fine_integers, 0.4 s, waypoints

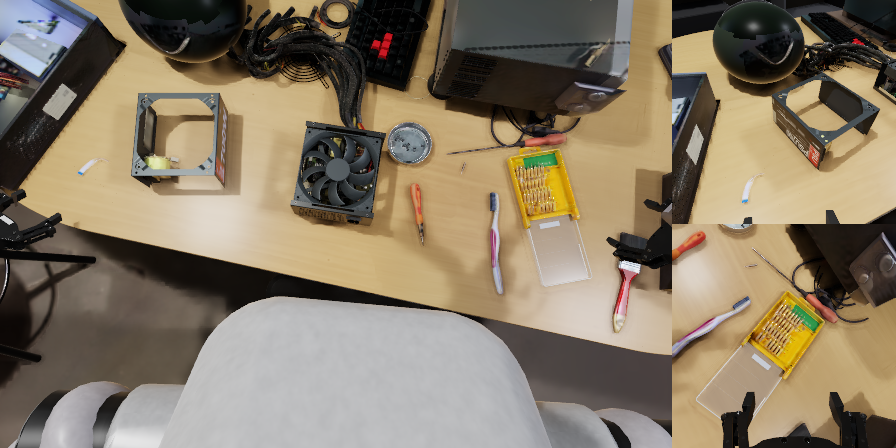R 268 -427 178, 51 27 -82, 73 -63 25, 70. L 254 524 141, 70 -41 -59, -49 -87 2, 70. Camera 120 25 834, 19 1 -98, 5 -100 0
26774,-42653,17763,-26683,-13399,-9523,7040,25412,52373,14080,25141,-6552,12776,7040

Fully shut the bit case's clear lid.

22663,-40917,7770,-22359,-21295,-4250,7040,25412,52373,14080,25141,-6552,12776,7040
